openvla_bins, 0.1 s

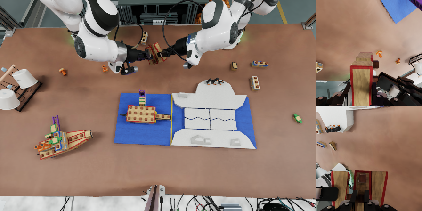R -44 -252 793, 65 -13 74, -74 8 67, 13. L 17 -269 783, -72 -3 70, -58 58 -57, 31. Camera 936, -2 -33 -94

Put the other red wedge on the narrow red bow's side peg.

128 128 128 128 128 128 0 128 128 128 128 128 127 0
